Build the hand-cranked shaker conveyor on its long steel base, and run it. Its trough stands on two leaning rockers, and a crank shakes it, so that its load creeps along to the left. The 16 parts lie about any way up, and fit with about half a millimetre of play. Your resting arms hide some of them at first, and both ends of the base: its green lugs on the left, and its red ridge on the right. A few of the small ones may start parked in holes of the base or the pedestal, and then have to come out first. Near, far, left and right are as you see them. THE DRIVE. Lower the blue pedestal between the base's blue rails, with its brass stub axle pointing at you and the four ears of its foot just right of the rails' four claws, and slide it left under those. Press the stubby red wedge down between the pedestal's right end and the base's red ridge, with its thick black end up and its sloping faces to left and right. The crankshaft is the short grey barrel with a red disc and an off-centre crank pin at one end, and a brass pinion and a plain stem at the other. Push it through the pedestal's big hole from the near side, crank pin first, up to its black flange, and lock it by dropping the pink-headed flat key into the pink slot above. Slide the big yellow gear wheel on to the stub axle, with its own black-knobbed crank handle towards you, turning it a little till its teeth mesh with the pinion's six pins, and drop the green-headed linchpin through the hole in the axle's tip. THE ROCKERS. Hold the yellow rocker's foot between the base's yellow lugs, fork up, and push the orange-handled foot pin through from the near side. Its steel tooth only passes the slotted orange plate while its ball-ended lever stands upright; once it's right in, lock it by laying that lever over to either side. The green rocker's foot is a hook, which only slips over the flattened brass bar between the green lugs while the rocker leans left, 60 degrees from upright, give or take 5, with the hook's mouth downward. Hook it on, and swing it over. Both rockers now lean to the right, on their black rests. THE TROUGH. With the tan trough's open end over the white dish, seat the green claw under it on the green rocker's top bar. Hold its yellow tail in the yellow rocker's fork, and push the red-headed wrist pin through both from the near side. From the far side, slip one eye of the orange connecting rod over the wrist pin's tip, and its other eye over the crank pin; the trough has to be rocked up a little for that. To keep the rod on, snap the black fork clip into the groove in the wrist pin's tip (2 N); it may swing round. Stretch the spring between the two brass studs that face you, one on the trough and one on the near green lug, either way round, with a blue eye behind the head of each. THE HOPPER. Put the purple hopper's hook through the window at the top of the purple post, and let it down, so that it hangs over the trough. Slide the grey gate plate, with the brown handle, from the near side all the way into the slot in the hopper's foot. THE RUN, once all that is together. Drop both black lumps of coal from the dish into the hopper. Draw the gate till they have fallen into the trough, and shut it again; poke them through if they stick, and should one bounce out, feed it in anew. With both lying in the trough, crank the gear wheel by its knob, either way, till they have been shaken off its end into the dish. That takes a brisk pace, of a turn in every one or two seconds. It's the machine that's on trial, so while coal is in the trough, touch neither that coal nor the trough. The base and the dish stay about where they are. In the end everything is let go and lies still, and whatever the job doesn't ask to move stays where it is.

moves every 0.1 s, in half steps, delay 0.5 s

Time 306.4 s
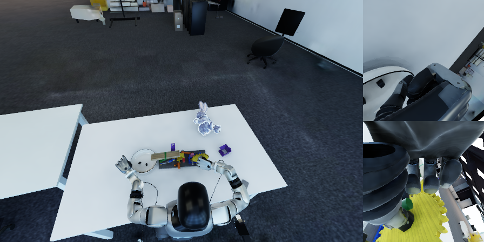C548 R536728367498572570600498506012e581713307 L412732371483563576436435540032e442723294

hold
hold
hold
hold
hold
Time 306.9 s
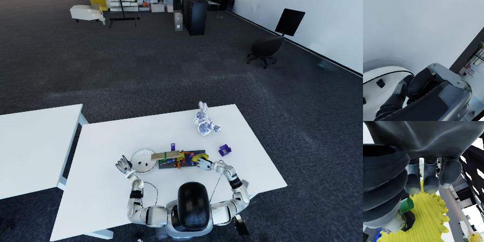C548 R536728367497572570600498506022e582713307 L412732371483563576436435540032e442723294

R500486500
R500474500
R501458498
R499450497
R504440502499500506488
R509436509502502513488
R523442529506514522494
R533448543508526527500
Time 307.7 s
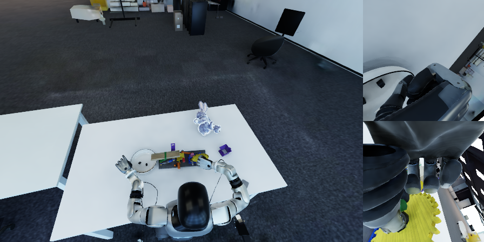C548 R536724367498570571600498505022e582712308 L412732371483563576436435540033e442723294

R556466560507544536500
R573486570506556540500
R596514571501570539500
R613532569499576536500
R624556552494578531500
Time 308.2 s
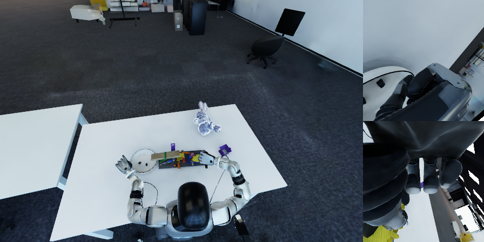C548 R539712371496567574600507499014e582709310 L412732371483563576436435540033e442723294

R627568538492578527500
R622576519488572521500
R612578507489564517500
R592570498490550510500
R575562496492540507500
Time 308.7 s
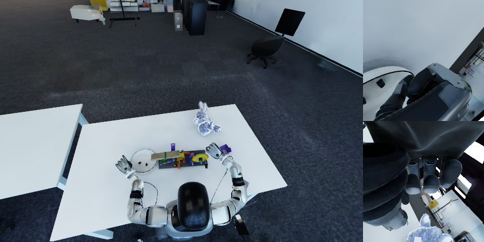C548 R558717385513569571582533453014e579716308 L412732371483563576436435540033e442723294

R556548499494528503500
R541544500495522502500
R522526501497510501500e504494500
R506510501e507492499
R496502503
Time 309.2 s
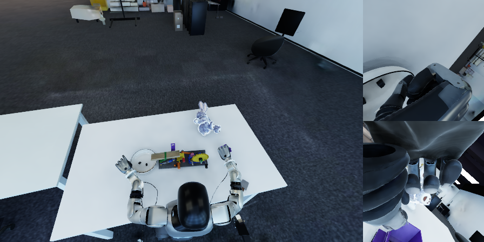C548 R581734387533578554547536419014e576723304 L412732371483563576436435540033e442723294

R492502502
R493500501
R494498503
R495498502
hold
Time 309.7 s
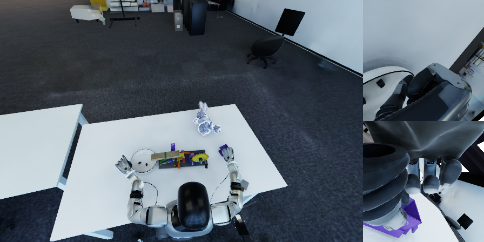C548 R586738387537578550540535415014e576723304 L412732371483563576436435540033e442723294

hold
hold
R503502504
R505506507499500497500
R508512511
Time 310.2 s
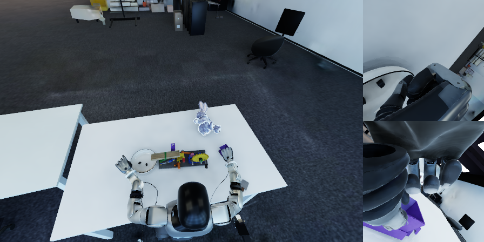C548 R585739387536579550541535416014e576723305 L412732371483563576436435540033e442723294

R509512509
R510514508
R505516507
R505516507
R504518509e501490510
R504518509e503488511
R502514505
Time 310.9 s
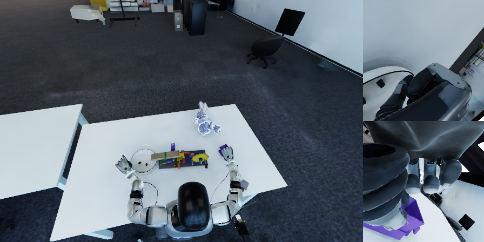C548 R587740389537579550541535416014e576722306 L412732371483563576436435540033e442723294

R501510503
hold
hold
hold
hold
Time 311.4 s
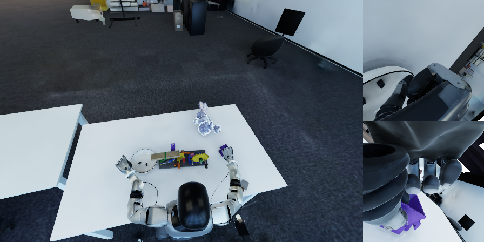C548 R588743390537579549541534415014e576721308 L412732371483563576436435540033e442723294

hold
hold
hold
hold
hold
R498500499500500500488
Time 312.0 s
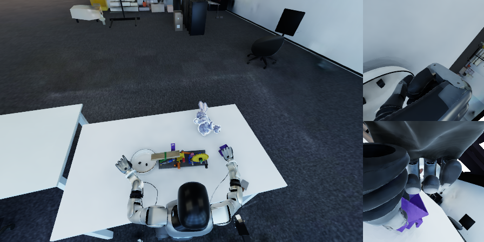C548 R588743390537579550541534415014e576720309 L412732371483563576436435540033e442723294

R498500499500500500488
hold
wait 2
R500488500
R500476500
R500456500
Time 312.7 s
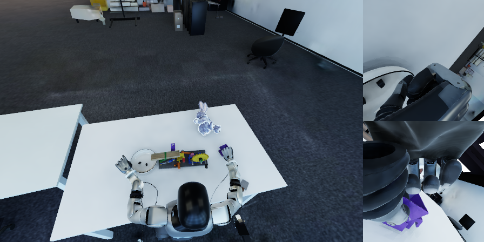C548 R588743390537578550541534415003e576720309 L412732371483563576436435540033e442723294

R498442499
R498458499
R497478501
R500494500
R502494501
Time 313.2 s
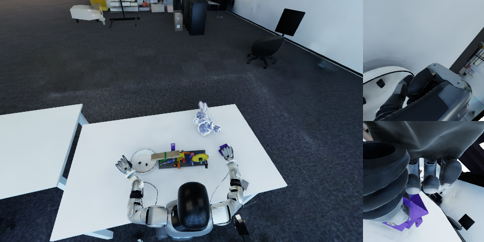C548 R588740390538578549541533415003e576720308 L412732371483563576436435540033e442723294

R502494501
R502496501
R502496501
hold
hold
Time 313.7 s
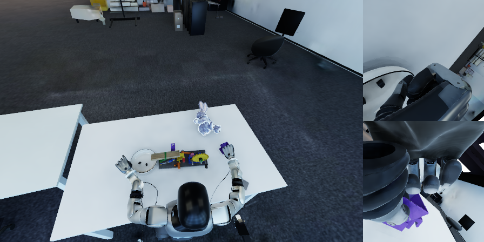C548 R587735390537579549541533415003e578718308 L412732371483563576436435540033e442723294

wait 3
R491470500502498501500
R481440501504494505500
R447410505506480510500
R419402510506470515500
R389408507503458515500
R377420503501452514500
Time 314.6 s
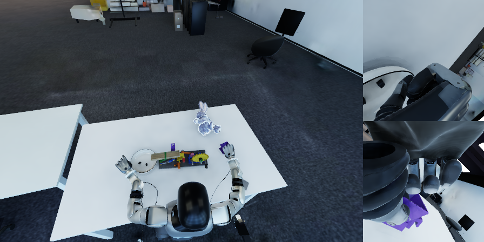C548 R588734390537579549541534415003e578717308 L412732371483563576436435540033e442723294

R366432495500446512500
R363440488500444509500
R357450478500440504500
R355454473501438503500
R354460463500436500500
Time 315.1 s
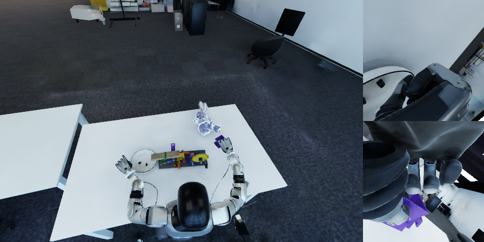C548 R571713392518578559555542428003e579712312 L412732371483563576436435540033e442723294

R353464456499436497500
R358476447499436493500
R358484442500436491500
R363502438500438488500
R366516437498440487500
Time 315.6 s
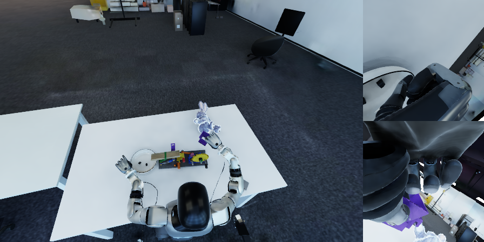C548 R538697387486576563581546463003e574706321 L412732371483563576436435540033e442723294

R389540453496456486500
R409554466493468487500
R438570489494486490500
R454576500495496493500
R474570511497504496500
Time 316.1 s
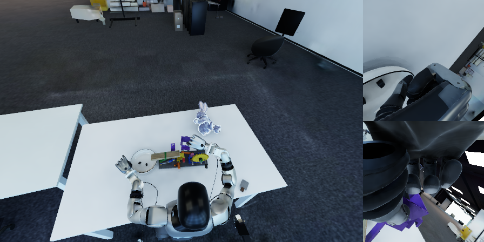C548 R511693376466577555591540500003e566703328 L412732371483563576436435540033e442723294

R484558512499508497500
R491532509
R490514501e488516498
R489502499e488510500
R492500498
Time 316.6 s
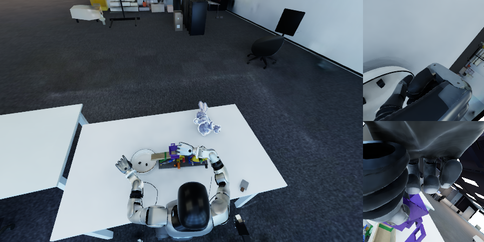C548 R498708373466581547593534509003e559706330 L412732371483563576436435540033e442723294

hold
R495502497
R496502498
hold
hold
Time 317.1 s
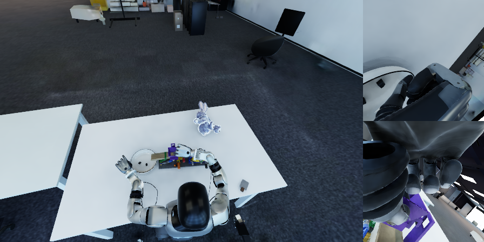C548 R498711374467581549594534507003e558710329 L412732371483563576436435540033e442723294

hold
R499500506
R498500512501498503500
R498500517
R498500512
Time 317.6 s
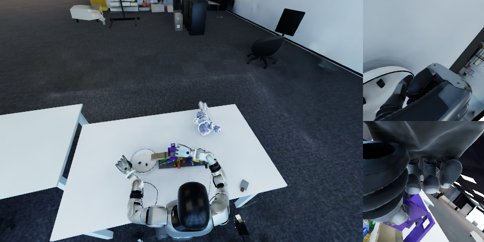C548 R497711374467581548594534507003e557709329 L412732371483563576436435540033e442723294

R497500505
hold
hold
R496498498
R496498498
hold
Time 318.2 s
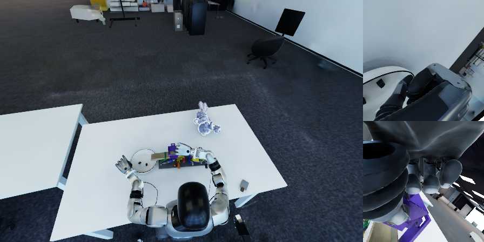C548 R497711376466581548593535507003e557709330 L412732371483563576436435540033e442723294

hold
R499498502
R499498506
R499500511
R499502513
R503502511
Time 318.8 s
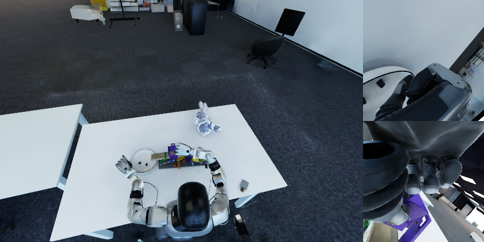C548 R497711376466581548593535508003e556708330 L412732371483563576436435540033e442723294

R504500509
R504500509
R504500509
R507500508
R507500508
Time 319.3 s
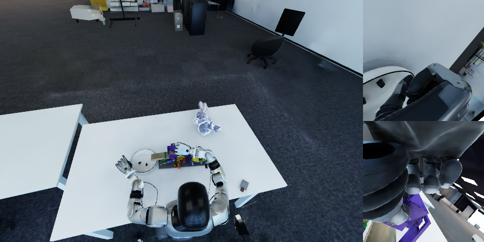C548 R496711377464581547593536510003e556707331 L412732371483563576436435540033e442723294

R505500507
R505500507
R505498507
R503498506
R503498506
R503498506
R503498506
R503498506
R503498506
R503498506
R503498506
R503498506
R502498501
R500498496500500500500
R499498490
R499500490
R499500493
R499498493
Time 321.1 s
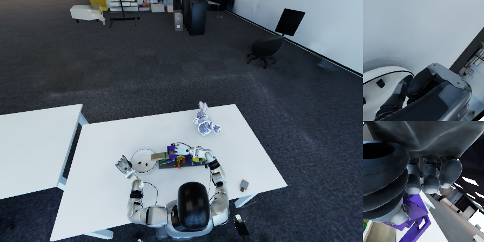C548 R496711377465581547593535510003e556707331 L412732371483563576436435540033e442723294

R499498493
R499498493
R499498493
R498500495
R498500495
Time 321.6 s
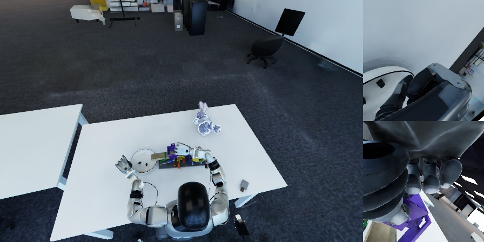C548 R496711377466581548594534509003e556708331 L412732371483563576436435540033e442723294

hold
hold
hold
hold
hold
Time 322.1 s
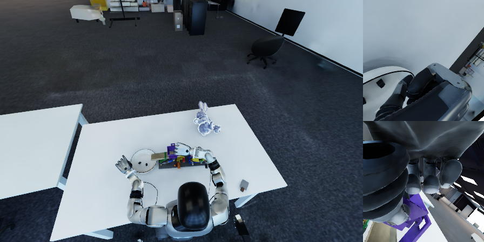C548 R496711376465581548593535509003e556708330 L412732371483563576436435540033e442723294

R504500502501504498500
R509500505500508496500
R508500507499508497500
R504498505
hold
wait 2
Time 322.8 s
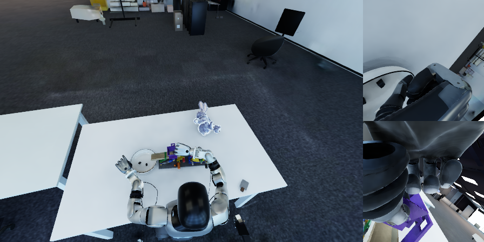C548 R497711376467581548594534508003e556708330 L412732371483563576436435540033e442723294

R501498507
R501498510
R499500513
R499502513
R499504511
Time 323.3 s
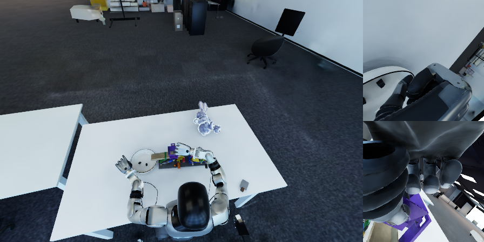C548 R497711376468581548594534506003e556708330 L412732371483563576436435540033e442723294

R501502507
R500502504
hold
hold
hold
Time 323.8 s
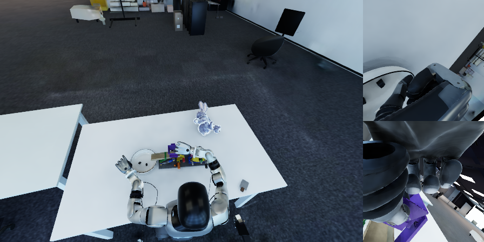C548 R497711378466581548593535506003e556707331 L412732371483563576436435540033e442723294

hold
hold
R500502504503502499500
R498500508
R496500511503504499500
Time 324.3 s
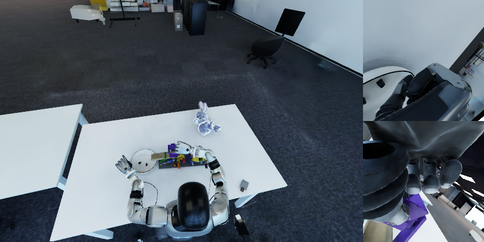C548 R497711378467581548594535506003e556707331 L412732371483563576436435540033e442723294

R498500512
R498498508
R500500500500500500500
hold
hold
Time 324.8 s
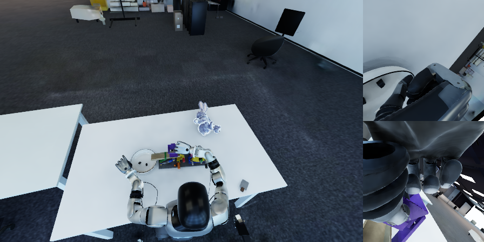C548 R497711380469581549594533506003e555706331 L412732371483563576436435540033e442723294

hold
R500504500
R499508502498500499500
R500512500
R500516500496500500500
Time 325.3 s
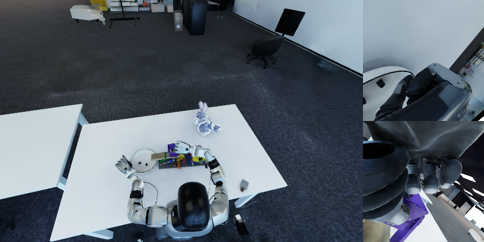C548 R497711380469581549594533506003e555706331 L412732371483563576436435540033e442723294

R500500500500500500500
R500500500
hold
hold
hold
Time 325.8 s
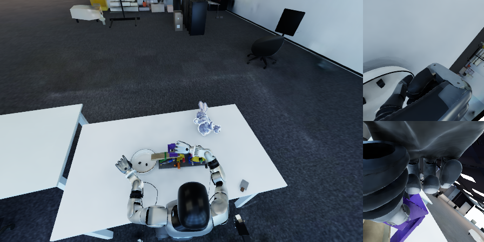C548 R497712380469582549594532506003e555706331 L412732371483563576436435540033e442723294

hold
R500498500500500500525
R500498500500500500525
R500500500498500499517
R501500498498500499505
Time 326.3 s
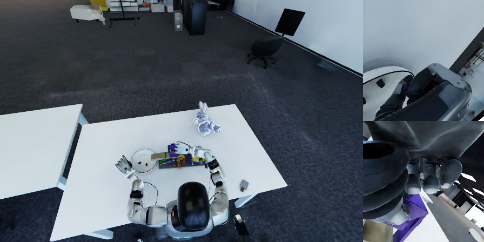C548 R497713380469582549594532506003e555706331 L412732371483563576436435540033e442723294

hold
hold
hold
hold
hold
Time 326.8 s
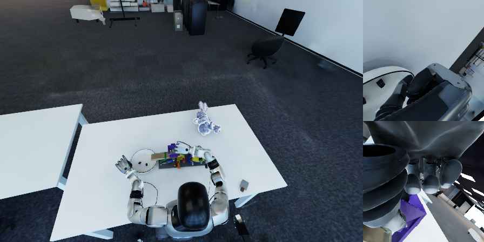C548 R497712380469581549594532505021e555706331 L412732371483563576436435540033e442723294

hold
hold
R504488493
R508478486
R512464479
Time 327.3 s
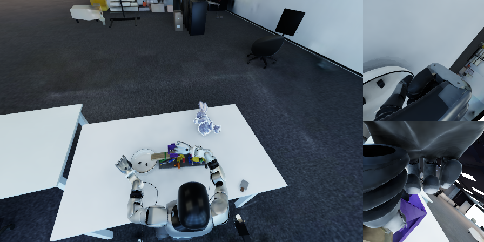C548 R497712380469582549594532505021e555706331 L412732371483563576436435540033e442723294

R514460474
R528462481496500507507
R539464492493502512507
R567472503489508524500
R586476506487510532500
R614488504488516539500
R626496499489520544500
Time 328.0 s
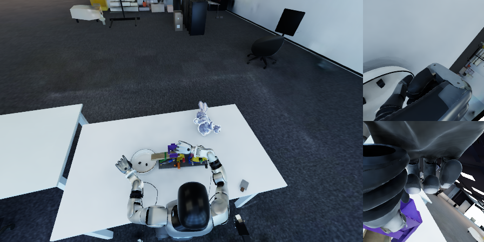C548 R501705376469581549594534504025e560706330 L412732371483563576436435540033e442723294

R637512491494524540500
R637514484499526536500
R636522472502528526500
R634526464503530520500
R629532452503532511500
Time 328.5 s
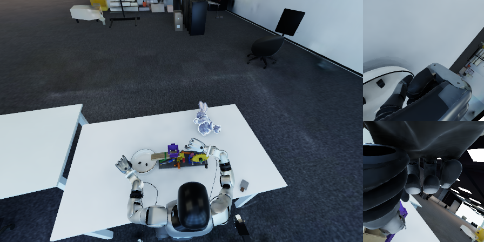C548 R521703377457578546585552490026e569708323 L412732371483563576436435540033e442723294

R628534445504532505500
R624536433502532492500
R620536427502530485500
R611536415497526473500e514494412
R608538409493524467500
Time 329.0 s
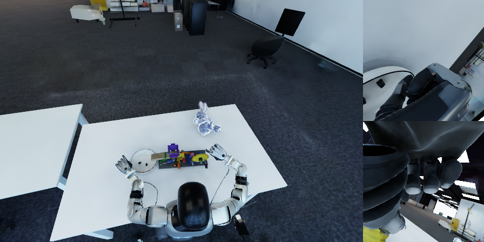C548 R554712370455571555568567469026e582714303 L412732371483563576436435540033e442723294

R599544399484518455500
R593552394478514449500
R579560398471508445500
R573568401466504445500
R558568420470502451500
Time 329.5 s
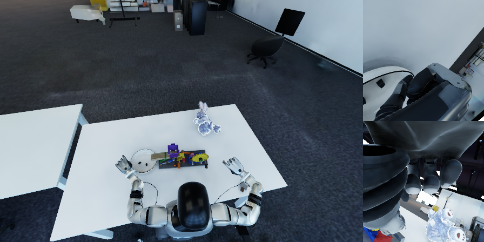C548 R579722352477578559568556452026e586714283 L412732371483563576436435540033e442723294

R549566436473502458500
R536556456481504469500e497474469
R528554461481504476500e498470474
R515534476489502487500
R508516490496502495500
